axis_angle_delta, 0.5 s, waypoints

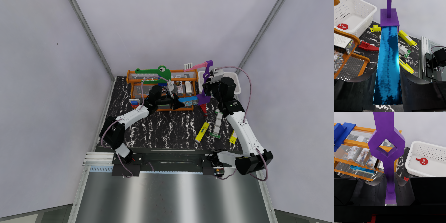R 378 -187 362, 91 32 -27, 33 -94 -1, 16. L 317 -61 262, 22 -97 -13, -93 -25 26, 37. Camera -152 17 975, 49 2 -87, 3 -100 -1

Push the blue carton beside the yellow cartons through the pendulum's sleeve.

right position: 0.5 1.7 -0.7; rotation: 0.46 0.88 -0.07 3.5; gripper: 0.0
left position: 0.2 0.1 0.0; rotation: 0.13 -0.12 0.98 0.8; gripper: 2.7
